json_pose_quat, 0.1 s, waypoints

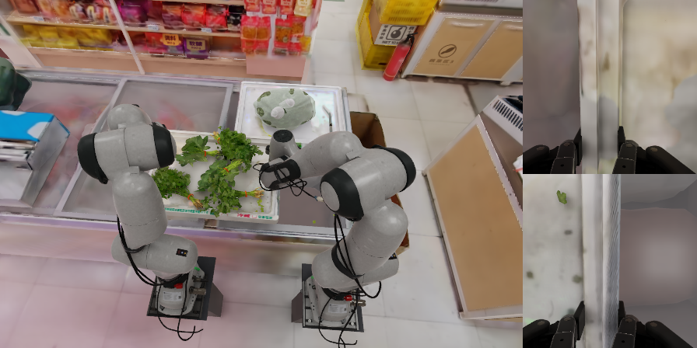R 408 -68 108, 0 0 -100, -2 -100 0, 37. L 489 502 106, 0 1 -100, -2 -100 -1, 37. Camera -200 -21 1226, 50 2 -86, 7 -100 2
{"right": {"position": [0.408, -0.068, 0.108], "rotation": [0.000, 1.000, -0.008, -0.001], "gripper": 0.037}, "left": {"position": [0.489, 0.502, 0.106], "rotation": [0.005, -1.000, 0.011, -0.002], "gripper": 0.037}}

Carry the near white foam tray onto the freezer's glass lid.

{"right": {"position": [0.421, 0.025, 0.109], "rotation": [-0.001, 1.000, -0.002, -0.003], "gripper": 0.000}, "left": {"position": [0.501, 0.586, 0.106], "rotation": [-0.001, -1.000, 0.004, 0.000], "gripper": 0.000}}
